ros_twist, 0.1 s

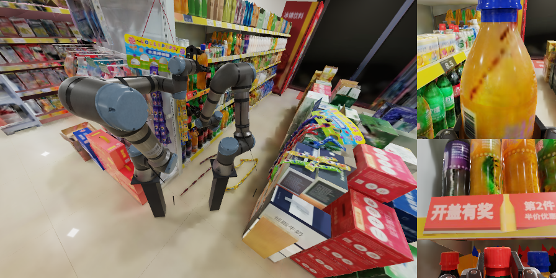R 519 -27 805, 58 73 36, 79 -62 -1, 32. L 390 -114 1139, 84 -50 -19, -51 -86 0, 69. Camera -576 3 1346, 75 -17 -63, -14 -99 9

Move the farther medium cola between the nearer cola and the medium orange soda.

right_twist: {linear: {x: 0.031, y: 0.048, z: -0.002}, angular: {x: 0.00, y: 0.00, z: 0.00}}
right_gripper: {position: 0.000}
left_twist: {linear: {x: 0.000, y: 0.000, z: 0.000}, angular: {x: 0.00, y: 0.00, z: 0.00}}
left_gripper: {position: 0.029}
